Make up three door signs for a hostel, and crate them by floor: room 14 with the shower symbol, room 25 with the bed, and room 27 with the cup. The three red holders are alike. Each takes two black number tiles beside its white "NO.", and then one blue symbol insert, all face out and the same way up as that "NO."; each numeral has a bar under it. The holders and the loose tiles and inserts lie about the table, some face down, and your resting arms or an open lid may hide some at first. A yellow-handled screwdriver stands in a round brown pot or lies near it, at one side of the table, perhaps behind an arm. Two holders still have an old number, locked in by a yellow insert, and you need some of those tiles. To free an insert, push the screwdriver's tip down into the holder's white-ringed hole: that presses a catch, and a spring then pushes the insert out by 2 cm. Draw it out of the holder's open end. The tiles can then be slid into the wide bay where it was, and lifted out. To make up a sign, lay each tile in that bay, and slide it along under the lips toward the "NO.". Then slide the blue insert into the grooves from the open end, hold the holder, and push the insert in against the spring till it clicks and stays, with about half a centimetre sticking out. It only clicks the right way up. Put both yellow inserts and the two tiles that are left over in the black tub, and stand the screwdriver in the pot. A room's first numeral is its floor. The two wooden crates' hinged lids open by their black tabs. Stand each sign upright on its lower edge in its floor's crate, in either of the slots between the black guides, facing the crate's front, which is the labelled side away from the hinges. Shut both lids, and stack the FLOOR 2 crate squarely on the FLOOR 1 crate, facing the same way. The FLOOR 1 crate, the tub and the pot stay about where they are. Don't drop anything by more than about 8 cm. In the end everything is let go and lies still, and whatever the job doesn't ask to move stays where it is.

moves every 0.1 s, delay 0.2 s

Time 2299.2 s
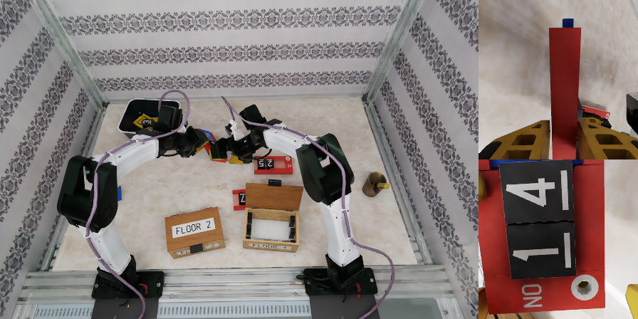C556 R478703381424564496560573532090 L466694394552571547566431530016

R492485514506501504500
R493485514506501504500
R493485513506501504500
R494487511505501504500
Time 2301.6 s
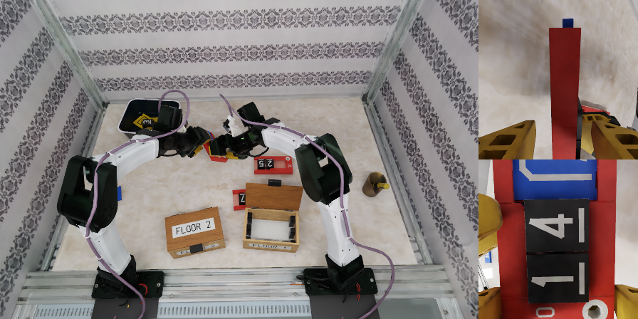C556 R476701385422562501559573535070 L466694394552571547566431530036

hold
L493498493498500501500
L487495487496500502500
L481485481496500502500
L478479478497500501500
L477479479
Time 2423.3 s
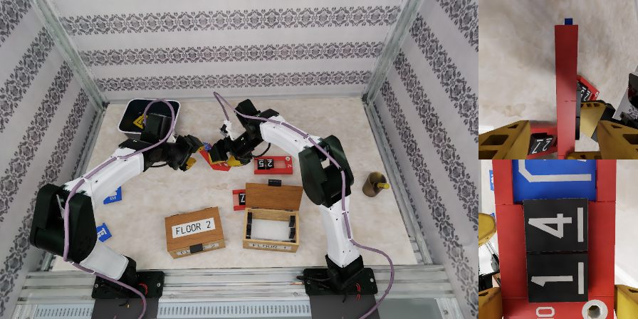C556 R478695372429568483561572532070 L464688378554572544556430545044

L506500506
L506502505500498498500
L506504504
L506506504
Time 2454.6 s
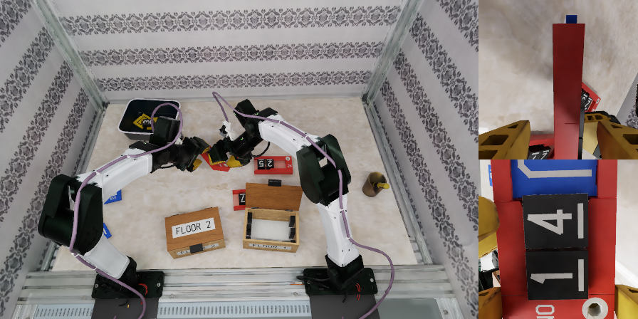C556 R478695372429568480561573532070 L467692380553572545554430548044

L500500501500500500464
L500500501500500500464
L500500500500500500481
L500501500500500500493
L500501500500500500493
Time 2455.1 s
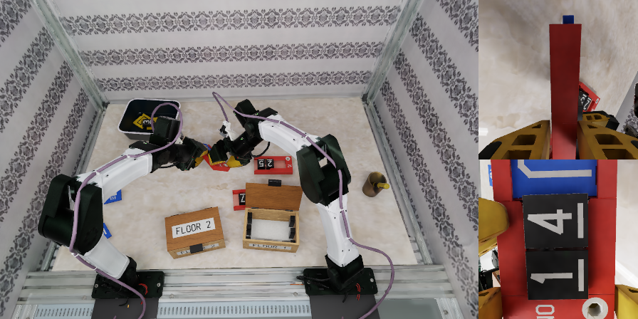C556 R478696372429568480561573532070 L467692380553572545554430547016

L500501500500500500493
hold
hold
R500500499499500500522
R500500499499500500522
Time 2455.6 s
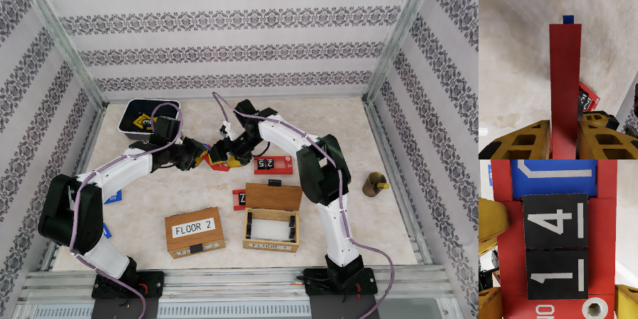C556 R478696372429568480561573532070 L467692380553572545554430547016

R501500499499500500515
hold
R501500498
R501500498
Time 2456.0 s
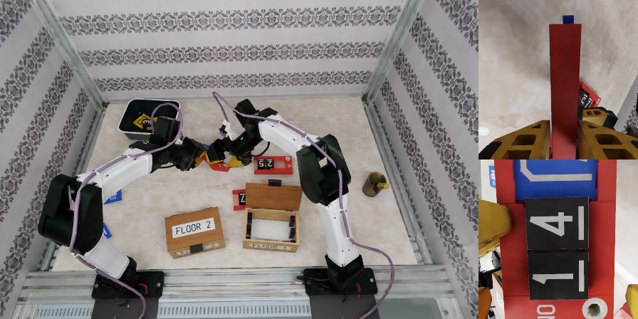C556 R478695372429568480560573532091 L467692380553572545554431548016

R510496497497499498500
R519492495496498498500
R527484498496499497500
R530479502497500498500
R529475505
R522478502
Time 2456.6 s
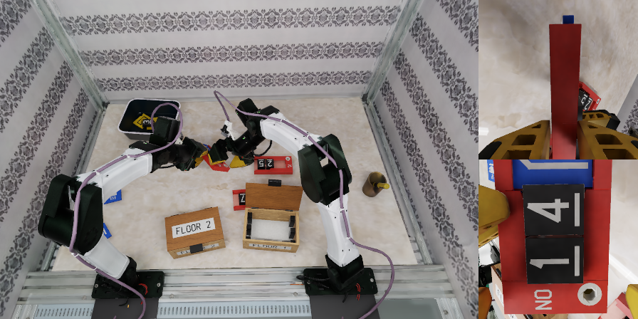C556 R482694372430569478561572533091 L467692380553572545554431548016

R517481500500502499500
R514486500501503498500
R511489501501503498500
R508497499500503497500
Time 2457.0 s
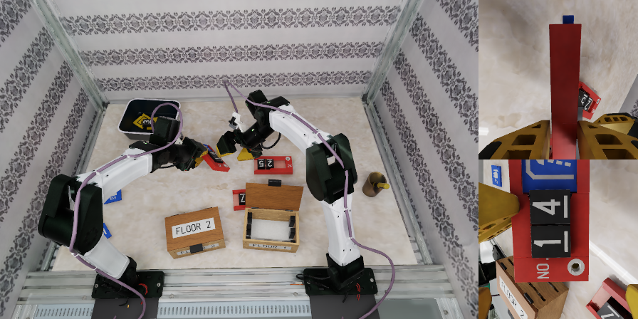C556 R487688375430569481561572534091 L467692380553572545554431548016

R505505498498502497500
R503510497497502496500
R502512496497502496500
R500513495497502496500
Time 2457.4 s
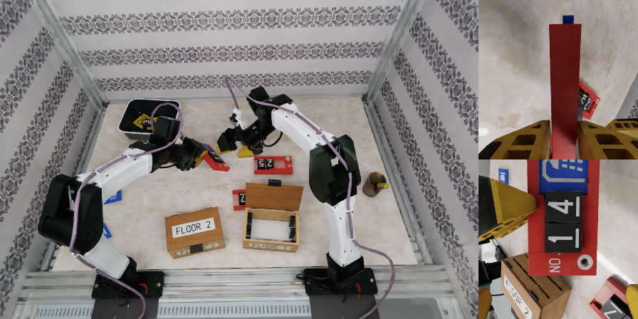C556 R487685375429568483560572536091 L467692380553572545554430548016

R499513496497502496500
R499509497498502497500
R501508499498502497500
R503508500498502497500
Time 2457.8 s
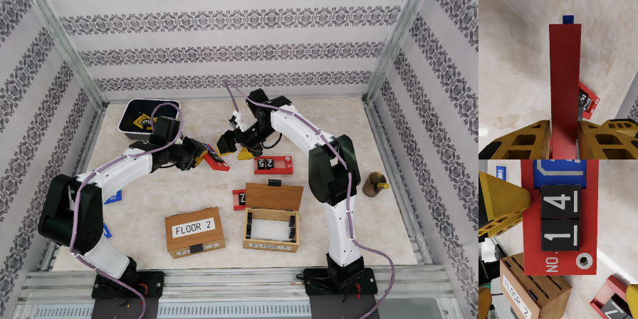C556 R486686374429568482560572535091 L467692380553571545554430547016

R503508500498502497500
R503508500498502497500
R503508500498502497500
R503506500499502497500
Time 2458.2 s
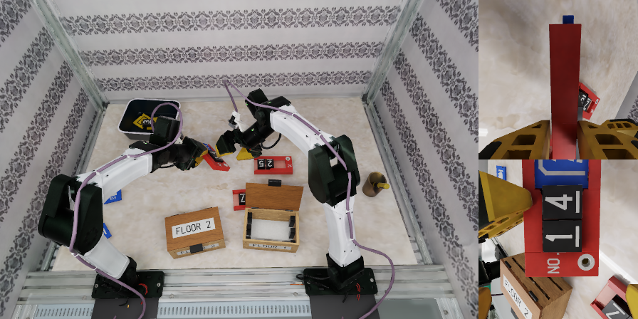C556 R486687374429568481560572534091 L467692380553571545554430547016

R502504500
R501503501
hold
hold
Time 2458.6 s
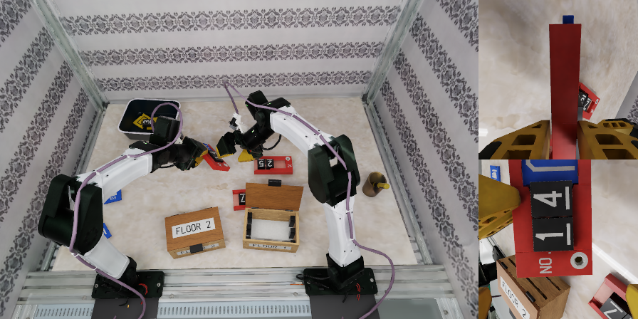C556 R487689373431570482563571532091 L467692380553571545554430547016

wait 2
R492501502500499502500
R485503503500499504500
R485503503500499504500
R483508502499499503500
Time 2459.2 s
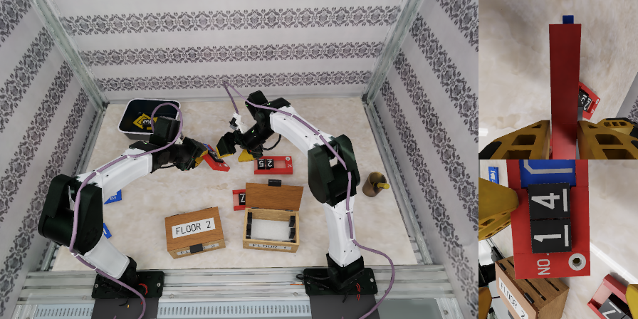C556 R486689374431570482563571533091 L467692380553572545554430547016

R484512501498499503500
R484515501497499502500
R485518500496499502500
R489519500495499501500
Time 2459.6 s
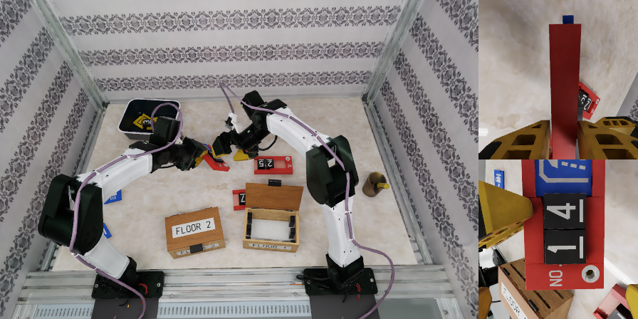C556 R482688374429569484561571535091 L467692380553572545554430547016

R491521499495499500500
R492523498494499500500
R491523497494499500500
R491525495494499499500
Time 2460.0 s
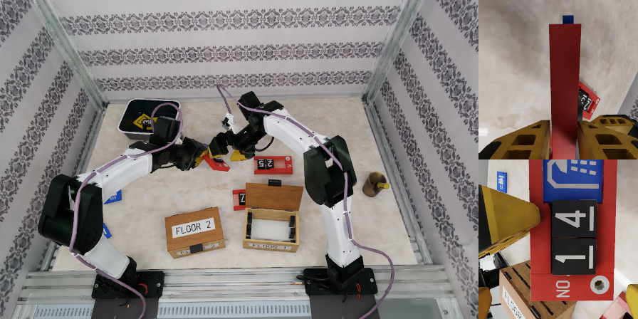C556 R480688374429568484560571536091 L467692380553572545554430547016

R493525496494499499500
R495523497494499499500
R497521499495499499500
R497521499495499499500
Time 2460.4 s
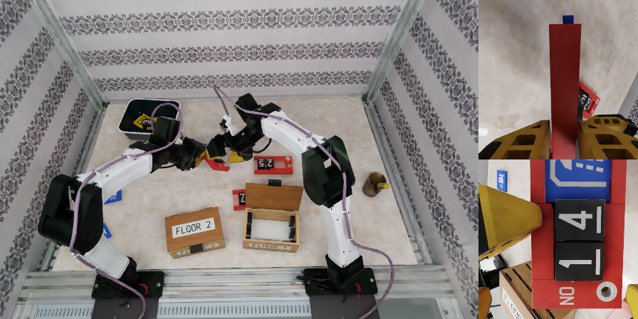C556 R479690373429568483560572535091 L467692380553572545554430547016

R497520499495499499500
R498520499495499499500
R498517498495499500500
R498509498497499501500
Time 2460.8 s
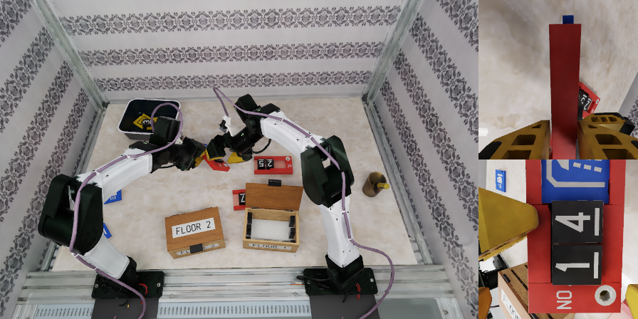C556 R478691373429568483561572535091 L467692380553572545554430547016

R498501498
R498497499
R499498499
hold
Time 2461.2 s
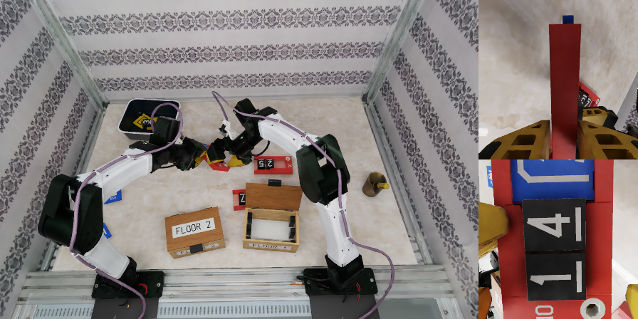C556 R478695373430568480561572532091 L467692380553572545554430547016

hold
hold
hold
R501499500500500499469
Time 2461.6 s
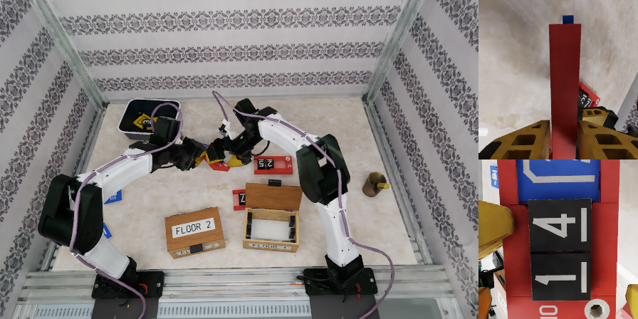C556 R478695373429567480560573532091 L467692380553572545554430547016

R500499500500500499469
R500499500500500499483
R500498500500500500490
R500498500500500500490
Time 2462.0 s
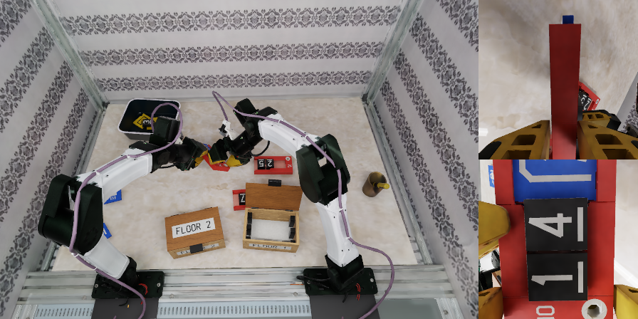C556 R478695373429568480561573532070 L467692380553572545554430547016

R500498500500500500490
R500498500
R500498500
L500500500500500500522
R500498500 L500500500499500500522
L500500499499500500515
R499498501 L499501498
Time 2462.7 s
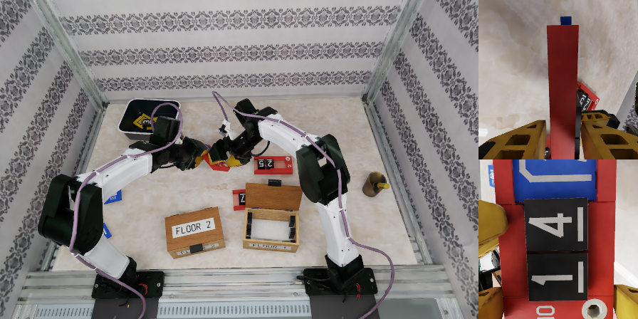C556 R478695372430568480561573532070 L467691381554571546553429547036

R499498501 L499501498
R499498501 L499501498
R499498501 L492499491496501501500
R499498501 L485497483494501502500
R499498501 L477486478494500503500
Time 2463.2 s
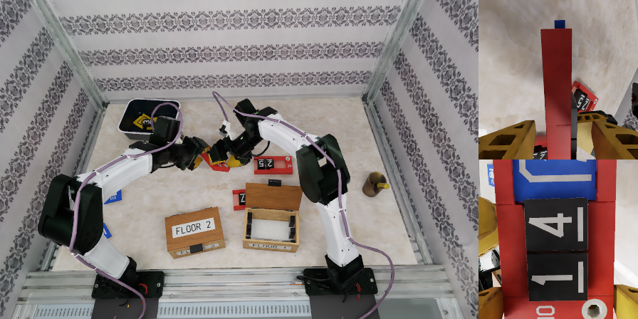C556 R478695372430568479561573532070 L467692380554571545553430547036

R499498502 L473476476496500503500
R499498501 L473472478498500503500
R499498502 L482480484499501502500
R499498501 L487483493500501502508
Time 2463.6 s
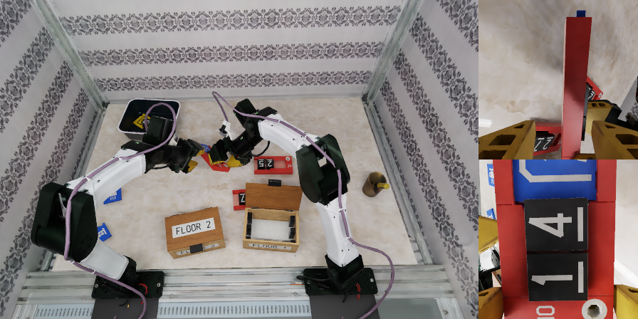C556 R478696372430568479561573532070 L462687374553574542553433551036

R499498502 L490482501501500502508
R499498502 L490479506503499502500
R499498502 L491478507504499502500
L494487505503500502500
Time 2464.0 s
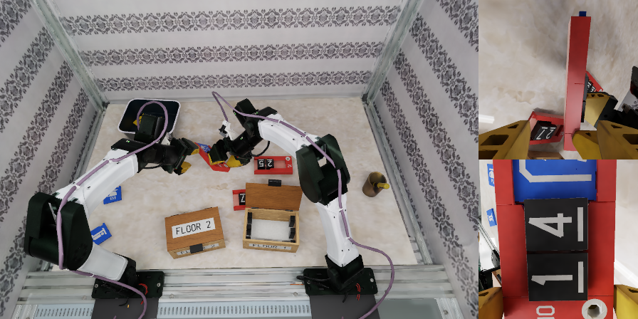C556 R478695372430568479561573532070 L459683373552574542553433552044

L496494503
L499498504
L500500505
L502502506
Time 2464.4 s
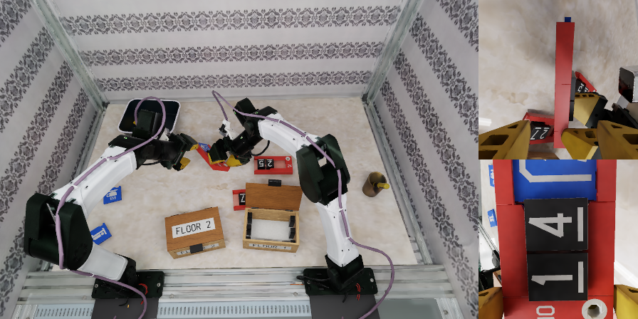C556 R478695372430568480561573532070 L459682374552574543553433552044

L501503507
L501502507
L500501507503500502500
L499500507503500502500
L499500507503500502500
L499500506
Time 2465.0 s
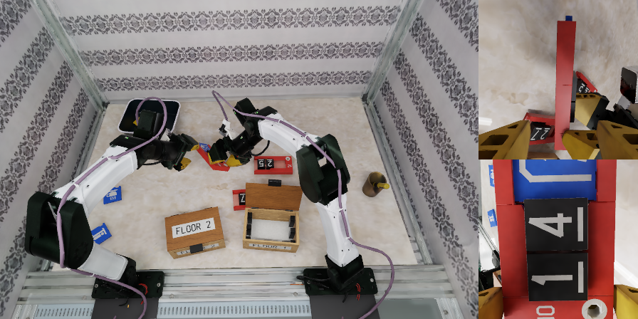C556 R478695372429568480561573532070 L460682375552574542553433551044

L498500505
L498499504
L499498503
L499499503
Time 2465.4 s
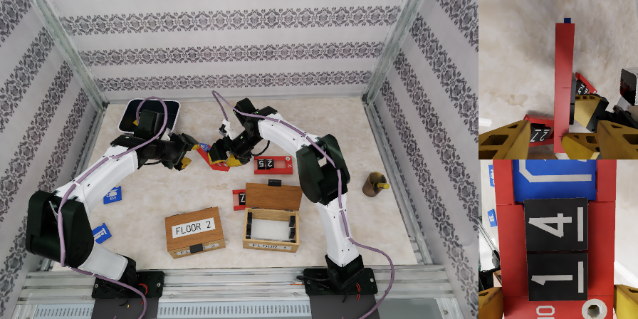C556 R478695372429568480561573532070 L460683375552574543554433551044

L500499502
L500498502
L500498501
hold
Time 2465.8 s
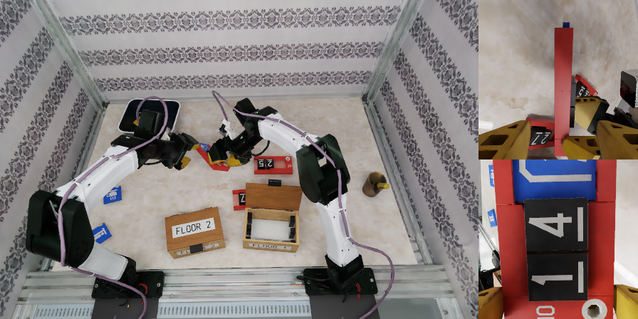C556 R478695372429568480561573532070 L460683376551574544554433550044

hold
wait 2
L505503505502499498500
L511505511505499496500
L514512511504499496500
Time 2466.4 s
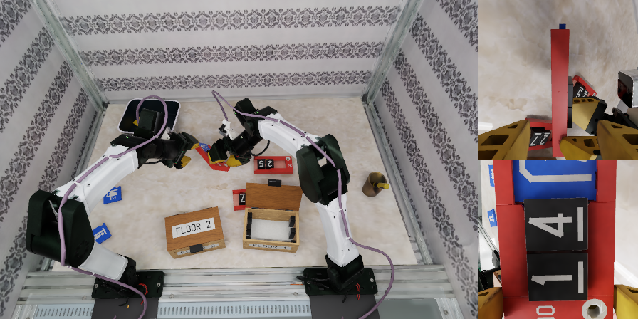C556 R478695372429568480561573532070 L460682376552573544554432549044

L512519507501499497500
L508524502498499498500
L505524500497498499500
L503519498497498499500
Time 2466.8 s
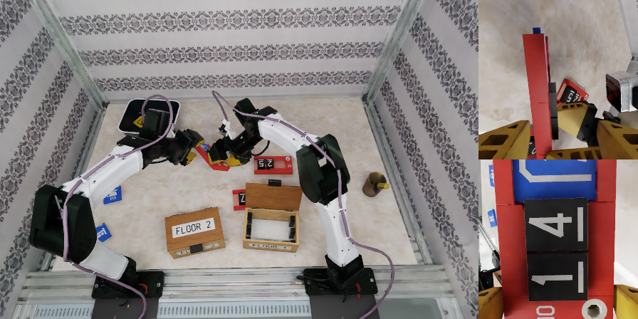C556 R478695373429568480561573532070 L464683380554569548554428544044

L502518497496498499500
L502518496495498500500
L502520496494498500500
L502522495494498500500
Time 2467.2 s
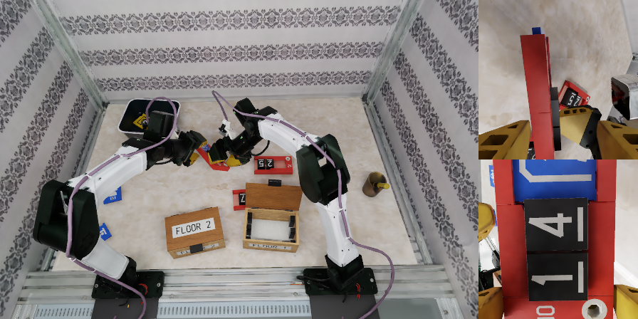C556 R478695373429568480561573532070 L466686382555569548554427543044

L502519496495498500500
L500516495496498500500
L499514494496498500500
L498513494495498500500
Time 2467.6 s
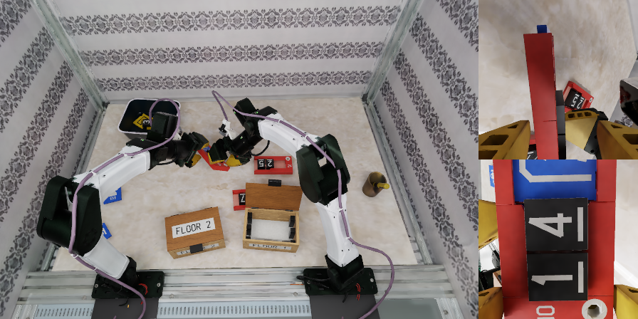C556 R478695373429568480561573532070 L467688382554570547554428544044

L498514494495498500500
L498514494495498500500
L498513494496498500500
L499509495497498500500
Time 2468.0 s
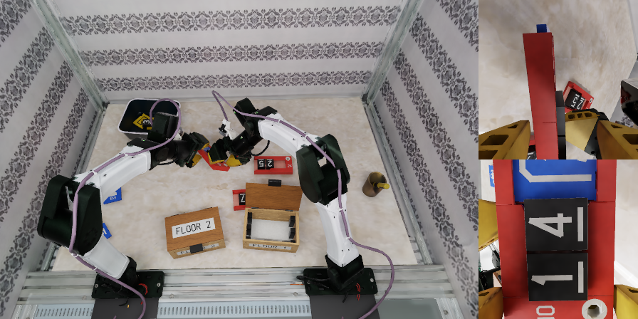C556 R478695373429568480561573532070 L467689381554570546554429545044

L499503498
hold
L500498501
hold
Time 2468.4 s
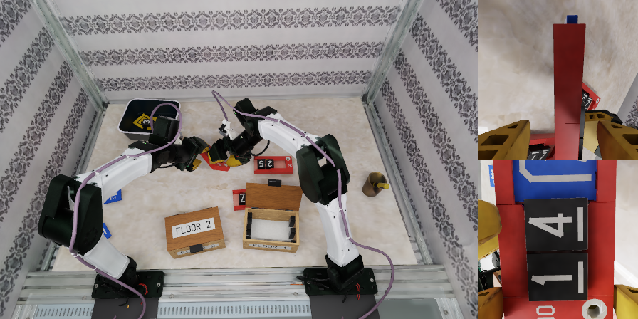C556 R478695373429568480561573532070 L467692380553572545553430548044

hold
L500499500500501500464
L500499500500501500464
L500499500500500500481
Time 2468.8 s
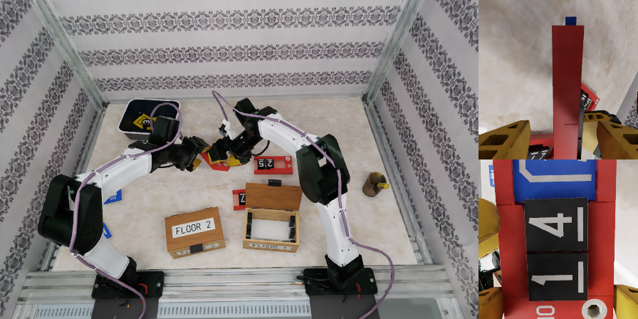C556 R478695373429568480561573532070 L467692380553572545553430548035

L500499500500500500493
L500499500500500500493
L499499500500500500493
hold
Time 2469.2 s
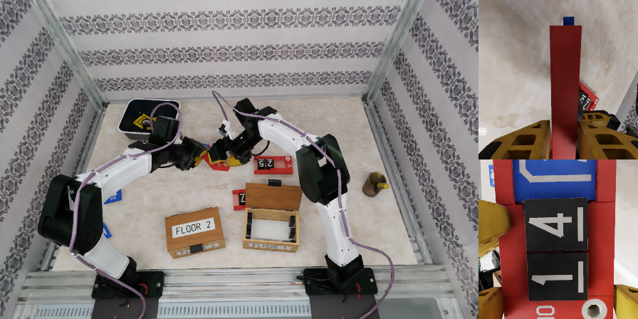C556 R478695373429568480561573532070 L467692380554571545553430548016

hold
R500500500500500500522
R500500500500500500522
R501500499500500500515
R502502497 L500498501
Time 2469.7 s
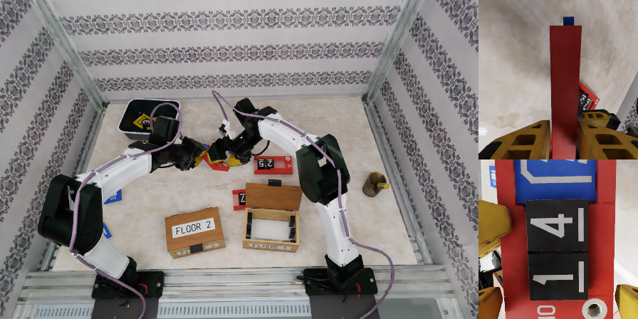C556 R478695373429568480560573533083 L466692380553572545553430549016

R502503496 L501498501
R502503497 L501498501
R511499495497499498500 L501498501
R520495493495499497500 L501498501
R528487496496499497500 L501498501
R531480499497499497500 L500498501
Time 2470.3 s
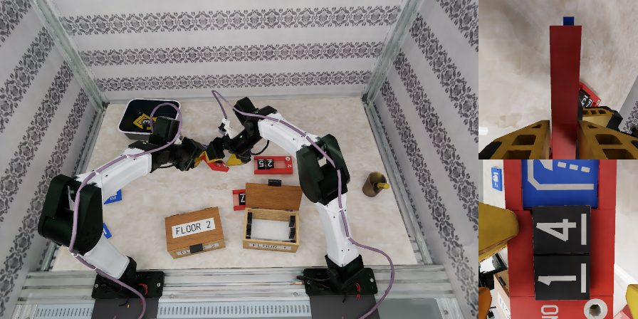C556 R478694373429568480560573534091 L466692380553572545553431549016

R529474503 L500498501
R523475500 L501498501
R518480498501500499500 L501498501
R515483497502501498500 L501498501
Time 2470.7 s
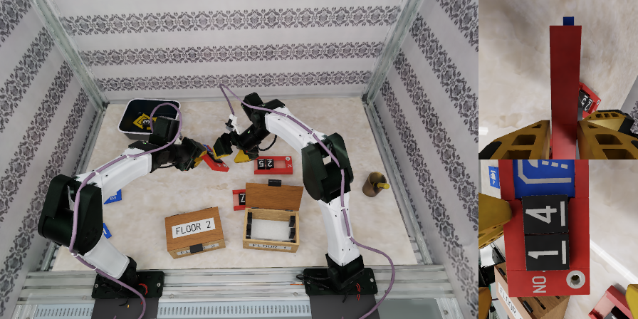C556 R484691375430569480561572532091 L466692380553572545553431549016

R512484497503501499500 L501498501
R509486496503501499500 L501498501
R506488494 L501498501
R504492493 L501498501
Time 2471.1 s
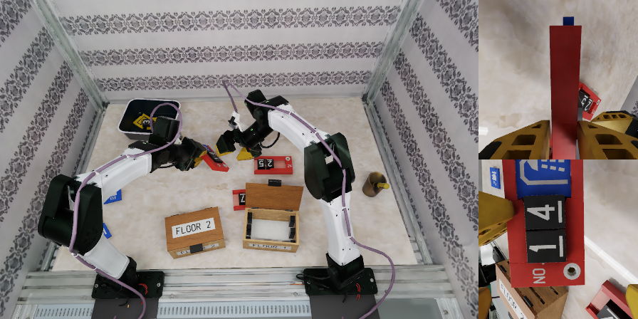C556 R486689376430569480561572532091 L466692380553572545553431549016

R502495492501500498500 L500498501
R501495494 L500498501
R500495494 L501498501
R500495494 L501498501
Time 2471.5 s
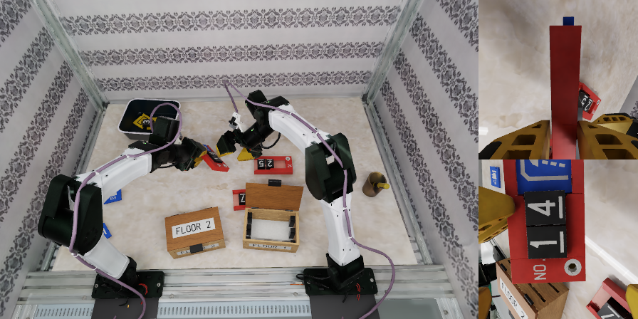C556 R486690375430569480562572532091 L466692380553572545553431549016

R501494495
R503493496
R503493496
R503493496
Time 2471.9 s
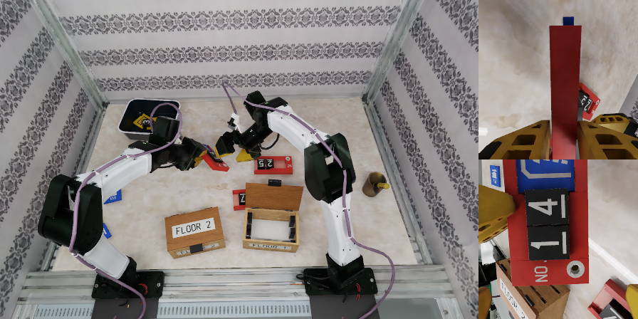C556 R486690375430569480562572532091 L466692380553572545553431549016

R504493496
R503493497
R502493498
R502497499
hold
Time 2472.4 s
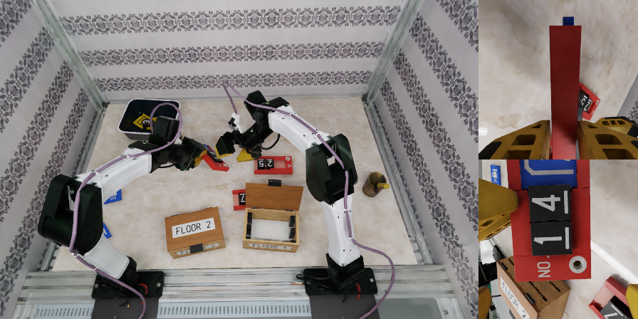C556 R486688374430569481562571533091 L466692380553572545553431549016

R501503500
R501503500
R500502500
hold
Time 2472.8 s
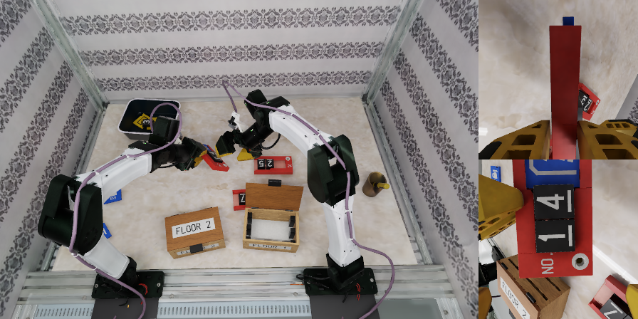C556 R486688374431570482563570533091 L466692380553572545553431549016

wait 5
R493504501499500502500
R486507502498499504500
R481511502498499504500
R479514501498498504500
R480517502497499504500
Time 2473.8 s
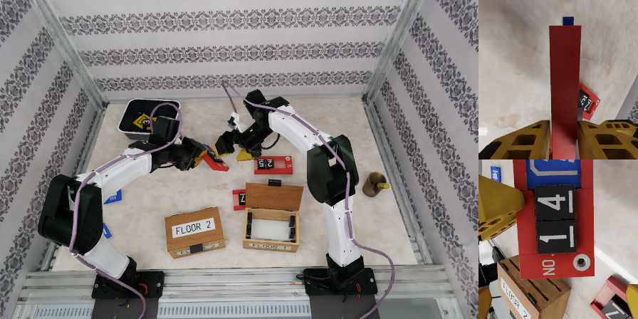C556 R485688374431570482563571533091 L466692380553572545553431549016

R483518502497499503500
R487515503497499503500
R489515501497499503500
R490515500497499503500
